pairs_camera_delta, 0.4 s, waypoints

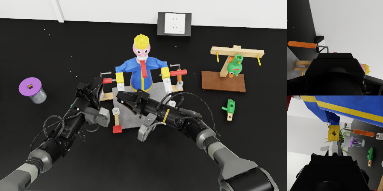R -67 5 747, -92 -39 7, -7 35 93, 26. L -138 -41 761, 42 -79 45, 1 -49 -87, 13. Camera 824, 1 -49 -87

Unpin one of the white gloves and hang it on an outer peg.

R: position x=+0 y=+0 z=+0 rotation rx=+0.1 ry=+0.2 rz=+0.0 grip=-26 | L: position x=-10 y=+2 z=-2 rotation rx=+0.4 ry=-0.3 rz=+0.0 grip=-13
